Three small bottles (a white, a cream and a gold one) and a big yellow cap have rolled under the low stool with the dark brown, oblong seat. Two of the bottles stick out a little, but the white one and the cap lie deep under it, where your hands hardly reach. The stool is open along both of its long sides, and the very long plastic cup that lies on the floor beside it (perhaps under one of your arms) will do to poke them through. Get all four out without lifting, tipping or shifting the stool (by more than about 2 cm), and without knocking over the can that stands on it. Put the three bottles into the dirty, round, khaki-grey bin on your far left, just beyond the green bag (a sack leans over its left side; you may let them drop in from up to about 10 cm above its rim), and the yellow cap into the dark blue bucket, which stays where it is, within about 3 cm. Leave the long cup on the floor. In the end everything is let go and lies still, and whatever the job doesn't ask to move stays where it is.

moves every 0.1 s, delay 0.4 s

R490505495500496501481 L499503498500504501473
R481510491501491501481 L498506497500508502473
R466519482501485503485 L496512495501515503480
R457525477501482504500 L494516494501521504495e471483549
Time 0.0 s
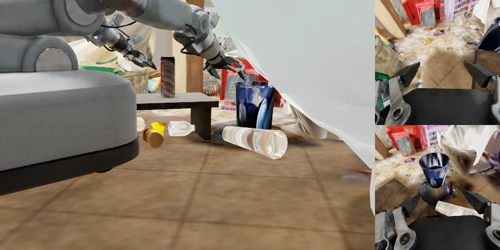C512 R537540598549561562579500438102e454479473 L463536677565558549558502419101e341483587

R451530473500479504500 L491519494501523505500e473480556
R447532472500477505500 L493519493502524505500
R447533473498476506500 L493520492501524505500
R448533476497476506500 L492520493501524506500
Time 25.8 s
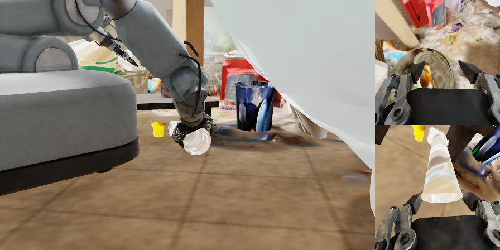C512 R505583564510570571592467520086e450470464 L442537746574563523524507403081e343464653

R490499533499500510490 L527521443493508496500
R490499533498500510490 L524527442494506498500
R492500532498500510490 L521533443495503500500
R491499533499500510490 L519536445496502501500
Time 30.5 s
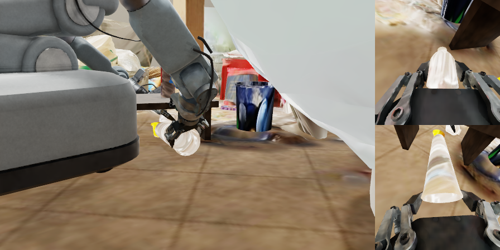C512 R496582557491571570590475537086e460465458 L489587663580556479492475404054e372489633

hold
R498500510 L494488507
R495500520500500502490 L489475515
R492498532500499504490 L484460527
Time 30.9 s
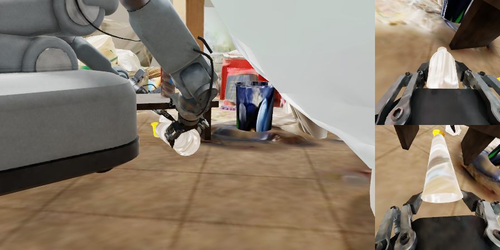C512 R496582557491571570590475537086e460465458 L489587663580556479492474404052e373489633

R491498535499499504490 L484451530501500499490
R491498537500500503490 L483445534
R490498536500500503490 L483444533
R490498535499499504490 L482444534501500498490
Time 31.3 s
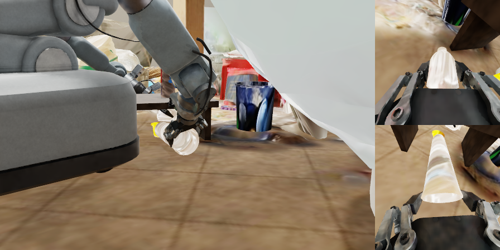C512 R495583562490572569590477536086e459467460 L485581667580557478493474404052e367487635

R490498536499499504490 L482444534
R491498537499499503490 L481446534
R490498536499499504490 L481445535
R491498535500500504490 L480446537502499499490
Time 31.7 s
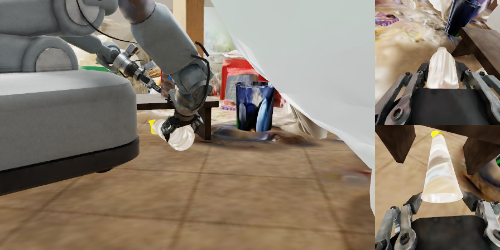C512 R492583574488572568591482536086e460472465 L478563679580556479493474404052e357481641

R491499533500500503490 L481447540503498499490
R491500525499499503490 L479457545503496500490
R494499520 L477465552504493500490
R497500511 L475482559505488501490
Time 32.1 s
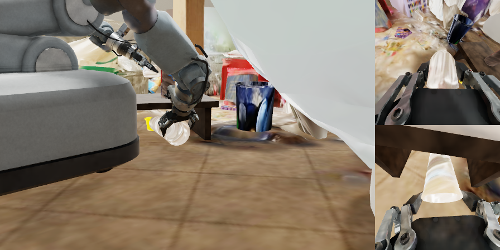C512 R488582590483573566592488537086e461480474 L469539695581555479493474404052e347471648

R497501504 L475496561506485502490
R502501489 L476513560507483502490
R506501478501500498490 L477523559508481502490
R512502459501501496490 L479530551507482502490
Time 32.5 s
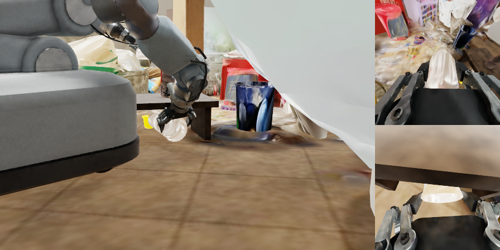C512 R486582599481573566593491537086e461484480 L460523714582556489501479402052e343464653

R514501449501501494490e503474465 L481530546506483502490
R518501441502501492490e504469462 L484526541505485501490e517516494
R517500438503500491490 L488520536505488501490e518514497
R517502435503500490490 L491514528504491500490
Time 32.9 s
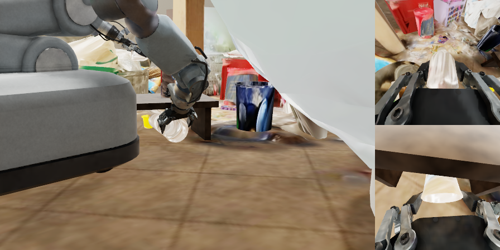C512 R487582594483572567592488536086e461481476 L451528739580558516526491404052e344466652

R519503434503500488490 L493509522503493500490
R517503440503500489490 L496505512501496500490
R515503444502501490490 L499500505
R513504454501501493490 L500498502
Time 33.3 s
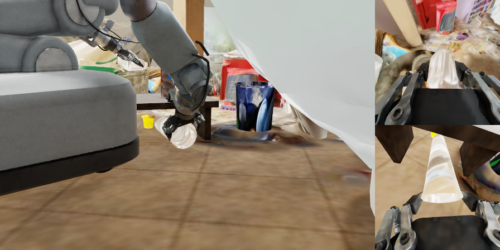C512 R495582571492570571590475535086e461470463 L445539754574558535544499410052e349471650

R511506461500500496490e510488492 L501498501
R510506473e515492495 L501498501
R505507480 L501498501
R500504491 L501498501
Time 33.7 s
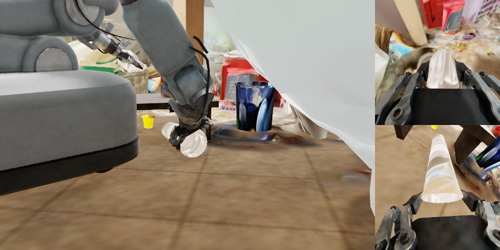C512 R501582549504567574585459533086e459460455 L443541758572558539548500412052e352473650

R501501497
hold
hold
hold
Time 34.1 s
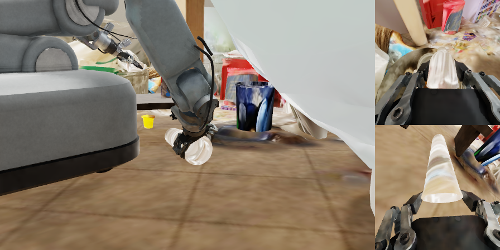C512 R504584539505567574584457533086e462457453 L444541758572558539548500412052e352473650

R501500500501500500516 L500500500500500500530
R501500500501500500516 L500500500500500500530
R501500499500500500514 L500500500500500500527
R500500500500500500505e509496498 L500500500500500500510
Re509496498
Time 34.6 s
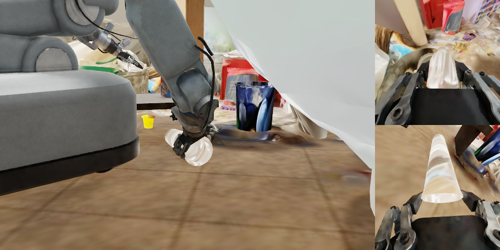C512 R505584538505567574584457533087e462457452 L444541759572557539548500412053e352473650

hold
hold
hold
hold
